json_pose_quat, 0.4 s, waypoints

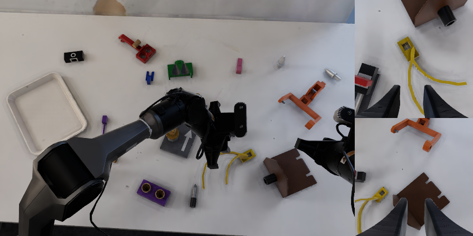R 246 -298 229, 53 -2 -85, -25 -96 -13, 17. L 293 -104 108, 0 -46 -89, -100 3 -1, 24. Camera -1 -14 873, 43 4 -90, 6 -100 -2
{"right": {"position": [0.246, -0.298, 0.229], "rotation": [0.030, -0.951, 0.140, -0.274], "gripper": 0.017}, "left": {"position": [0.293, -0.104, 0.108], "rotation": [0.167, 0.677, -0.696, 0.168], "gripper": 0.024}}

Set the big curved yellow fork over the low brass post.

{"right": {"position": [0.232, -0.310, 0.242], "rotation": [-0.002, -0.949, 0.083, -0.304], "gripper": 0.016}, "left": {"position": [0.293, -0.134, 0.092], "rotation": [0.184, 0.682, -0.684, 0.184]}}
